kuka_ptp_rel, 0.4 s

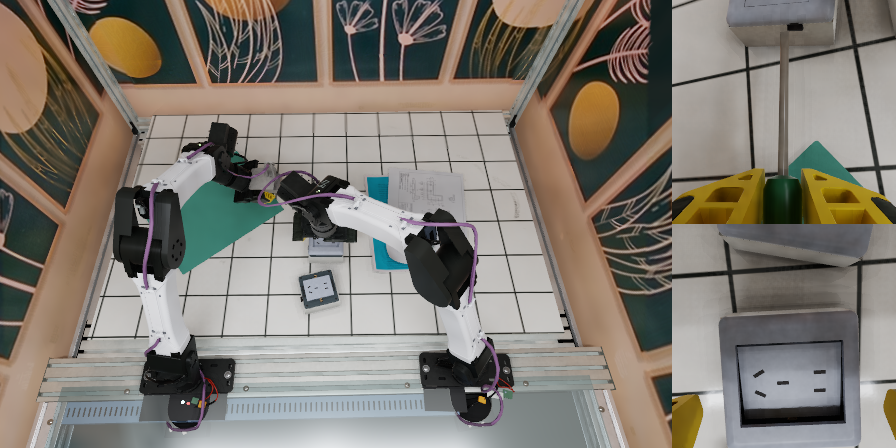R joints 51 118 97 -60 12 51, 308 -1 79, 25 -2 -97, -4 -100 1, 92. L joints -9 120 91 -43 35 87, 437 140 72, 15 -61 -78, -96 11 -27, 18. Camera -142 -20 933, 49 -1 -87, -2 -100 0

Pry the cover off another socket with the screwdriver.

R: PTP_REL {A1 -0.18, A2 0.58, A3 -1.33, A4 1.99, A5 -0.03, A6 -0.18}
R: GRIP(93.0)
L: GRIP(0.0)
